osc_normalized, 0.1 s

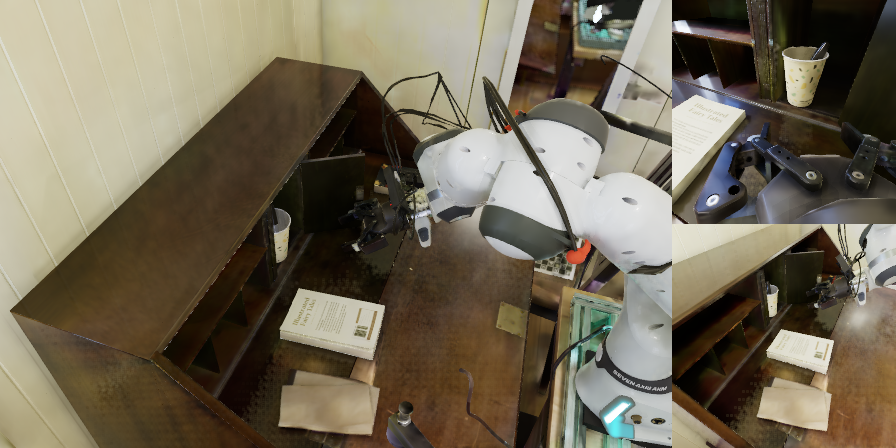R 625 -130 69, 84 40 -38, 44 -90 1, 88. Camera 315 693 901, 27 -69 -67, -93 -37 0

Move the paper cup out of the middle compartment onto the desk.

[0.064, 0.030, -0.023, 0.003, -0.005, -0.005, -1.00]
